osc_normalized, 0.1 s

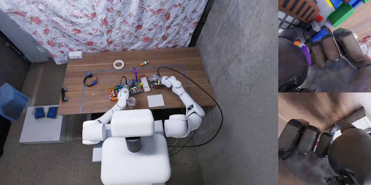R 563 -153 31, -5 17 -98, -97 -23 1, 0, tips -38 -151 229, -39 -159 232, -20 -140 138, -1 -142 133, 16 -149 128. L 545 26 35, 8 2 -100, 96 28 9, 0, tips -75 158 207, -77 168 212, -43 152 124, -25 150 119, -8 162 112. Camera -192 -21 1305, 47 -1 -88, -6 -100 -1

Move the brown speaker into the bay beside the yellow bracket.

[-0.001, -0.004, 0.056, 0.000, 0.000, 0.000, 1.00, 0.000, 0.000, 0.000, 0.000, 0.000, 0.000, 0.000, 0.000, 0.000, 0.000, 0.000, 0.000, 0.000, 0.000, 0.000, -0.010, 0.015, 0.064, 0.007, 0.003, 0.003, 0.78, -0.012, -0.017, 0.008, -0.006, 0.013, 0.005, 0.000, 0.000, 0.000, 0.000, 0.000, 0.000, 0.000, 0.000, 0.000]
